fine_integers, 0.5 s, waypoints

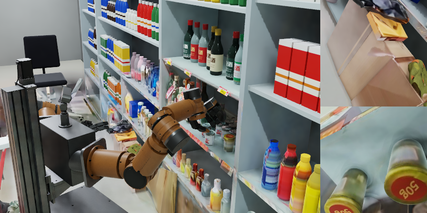R 628 -505 104, 22 -37 -90, -98 -5 -21, 73, tips -95 -70 152, -118 -144 156, -94 -163 153, -37 -90 43, -19 -109 35. L 548 515 -279, 80 1 -60, 60 -1 80, 151, tips -94 46 167, -183 208 115, -160 232 111, -37 91 43, -19 109 35. Base. Head -30 19. Camera -809 -1671 893, 63 69 -34, 74 -67 0
62807,-50465,10379,21004,-20823,6482,7254,-9480,-6973,15245,-11837,-14394,15633,-9430,-16272,15251,-3732,-9036,4253,-1897,-10912,3457,54787,51500,-27936,16752,16661,8462,15100,-9443,4607,16677,-18337,20772,11489,-15960,23179,11120,-3697,9073,4297,-1857,10929,3477,0,0,0,-5180,3308

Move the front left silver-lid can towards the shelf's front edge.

68238,-48004,13836,16390,-25822,4770,7180,-9472,-6987,15233,-11838,-14395,15633,-9415,-16253,15254,-3770,-9063,4196,-1931,-10932,3390,54788,51507,-27928,16751,16660,8466,15100,-9424,4607,16675,-18287,20735,11551,-15931,23155,11156,-3729,9090,4233,-1874,10939,3444,-1,10,1,-5171,3305
